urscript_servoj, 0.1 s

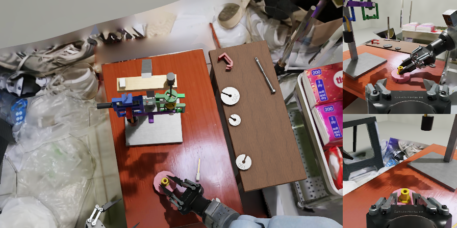R joints -43 46 -59 93 36 13 26, 317 -4 31, 62 60 -50, 70 -72 0, 31. L joints 71 -31 26 -94 -24 -32 5, 240 105 87, 49 -80 -35, -86 -52 -1, 79. Camera 108 6 1352, 30 -4 -95, -13 -99 0
servoj([-0.7502, 0.8017, -1.0370, 1.6194, 0.6346, 0.2313, 0.4516]) # right
rq_move(179) # right
servoj([1.2368, -0.5353, 0.4618, -1.6360, -0.4150, -0.5589, 0.0932]) # left
rq_move(59) # left

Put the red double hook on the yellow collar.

servoj([-0.7560, 0.7803, -1.0401, 1.6424, 0.6278, 0.2361, 0.4579]) # right
rq_move(176) # right
rq_move(58) # left
